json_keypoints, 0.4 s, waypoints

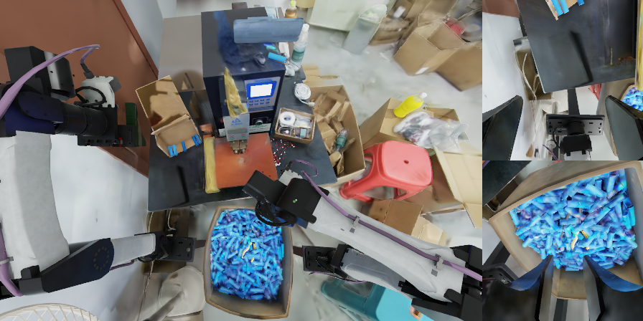R 132 -51 138, 19 5 -98, -41 -91 -13, 31. L 273 346 315, 47 2 -88, 2 -100 -1, 87. Camera 56 10 728, 39 5 -92, 6 -100 -3
{"right": {"points": [108.5, -56.4, 255.9, 142.3, -27.4, 141.5, 121.5, -73.8, 135.1]}, "left": {"points": [216.6, 343.5, 421.0, 274.4, 292.4, 314.7, 271.9, 399.3, 315.6]}}

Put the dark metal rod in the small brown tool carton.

{"right": {"points": [46.9, 23.5, 191.2, 73.3, 35.7, 72.0, 44.2, -6.4, 72.2]}, "left": {"points": [216.5, 343.5, 421.1, 274.3, 292.3, 314.8, 271.8, 399.3, 315.8]}}
